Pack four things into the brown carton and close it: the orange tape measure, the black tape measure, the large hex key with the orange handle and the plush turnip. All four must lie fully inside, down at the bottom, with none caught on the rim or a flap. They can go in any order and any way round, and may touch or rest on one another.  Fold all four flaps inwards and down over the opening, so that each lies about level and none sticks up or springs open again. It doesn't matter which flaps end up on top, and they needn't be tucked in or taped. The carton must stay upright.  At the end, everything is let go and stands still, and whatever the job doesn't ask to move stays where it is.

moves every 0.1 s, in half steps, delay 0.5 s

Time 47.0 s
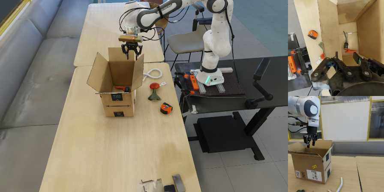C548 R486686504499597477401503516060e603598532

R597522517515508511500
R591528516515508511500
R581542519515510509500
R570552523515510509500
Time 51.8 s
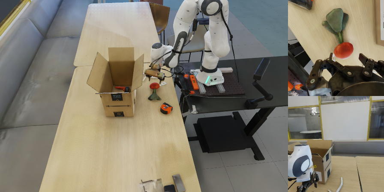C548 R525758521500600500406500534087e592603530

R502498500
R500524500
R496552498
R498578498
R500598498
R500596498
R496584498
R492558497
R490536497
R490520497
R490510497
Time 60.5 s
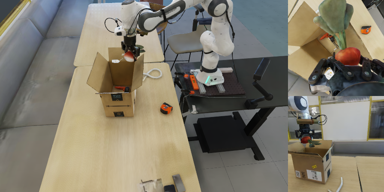C548 R481680496498600496575498433072e599601524

hold
hold
hold
hold
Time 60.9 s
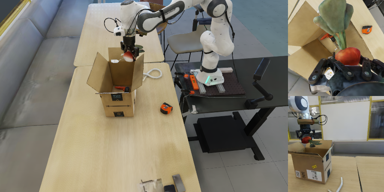C548 R480680497498600496574499433072e598601523

hold
hold
R487516489496486498490
R472532479490472495490
R457552470488460495490
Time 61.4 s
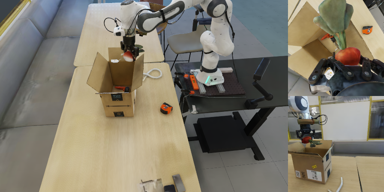C548 R480680497498600497575500433072e598601523

R445566463485456493490
R437580462487458493490
R435586462488460495490
R441580464490464495490
R445582465490468497490
R449584465488472499490
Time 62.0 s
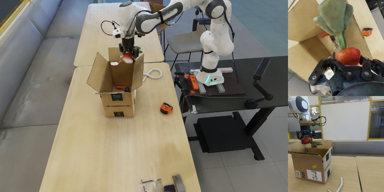C548 R478684495499600494582497443071e595603522

R453578470488476501490
R456584474488478501490
R458590478488480501490
R464586481490484501490
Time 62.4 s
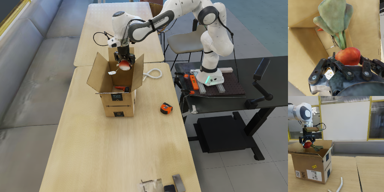C548 R471696491504600492591493460071e586609517

R465590483490486501490
R467594485490488501490
R469588485490488501490
R471592487492490501490
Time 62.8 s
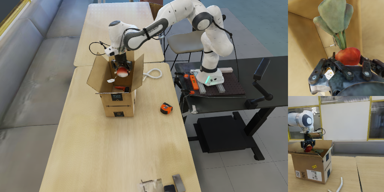C548 R467707487506599490596492472071e579615515

R473596489492490501490
R475590490492492501490
R479594492494492503490
R480596494496492504490
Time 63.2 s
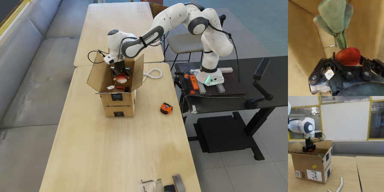C548 R464720486507599490597491479071e573621513

R482592494496494504490
R486596495498494502490
R486594495500494502490
R486588497500494502490
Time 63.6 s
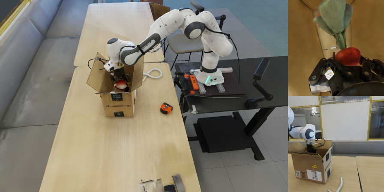C548 R463733485507599490598491484071e569627512

R484566497
R486556497500496500490
R486548497
R488544497500496500490
